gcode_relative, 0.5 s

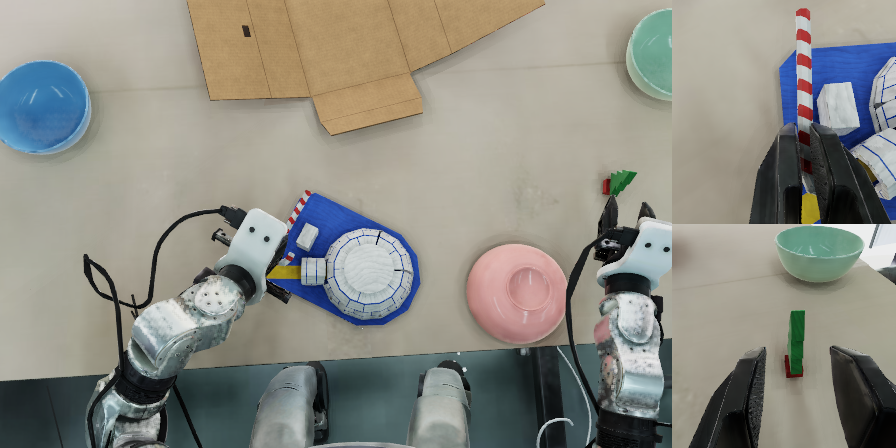R 314 -364 77, 92 -28 -27, -29 -96 0, 35. L 301 75 50, 62 -42 -67, -56 -83 0, 7. Camera 140 12 826, 22 -1 -98, -5 -100 0

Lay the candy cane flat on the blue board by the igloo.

T1 G91 G1 X0.0 Y0.0 Z0.0 A0.0 B0.0 C0.0 S34.4
T2 G91 G1 X-0.4 Y-0.4 Z-1.2 A0.2 B0.3 C0.1 S0.0
